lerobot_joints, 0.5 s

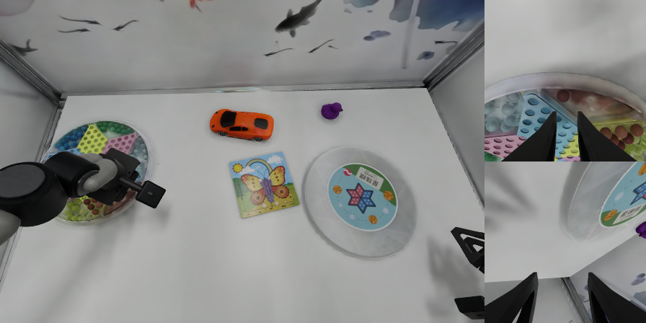R joints -38 91 -72 -95 -61 0 10, 377 -460 86, 69 7 -72, 39 80 46, 44. L joints -50 43 -61 -81 -31 6 -68, 504 257 48, 7 13 -99, -91 41 -1, 18. Camera 350 -4 551, 39 -2 -92, -1 -100 1
{"right_j1.pos": -37.9, "right_j2.pos": 91.4, "right_j3.pos": -72.0, "right_j4.pos": -95.0, "right_j5.pos": -60.9, "right_j6.pos": -0.5, "right_j7.pos": 10.3, "right_grip.pos": 49, "left_j1.pos": -50.5, "left_j2.pos": 42.8, "left_j3.pos": -61.4, "left_j4.pos": -80.8, "left_j5.pos": -31.4, "left_j6.pos": 5.6, "left_j7.pos": -67.8, "left_grip.pos": 20}

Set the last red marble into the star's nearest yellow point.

{"right_j1.pos": -37.9, "right_j2.pos": 91.4, "right_j3.pos": -72.0, "right_j4.pos": -95.0, "right_j5.pos": -60.9, "right_j6.pos": -0.5, "right_j7.pos": 10.3, "right_grip.pos": 50, "left_j1.pos": -47.9, "left_j2.pos": 41.7, "left_j3.pos": -54.8, "left_j4.pos": -73.2, "left_j5.pos": -26.7, "left_j6.pos": -5.7, "left_j7.pos": -69.0, "left_grip.pos": 19}
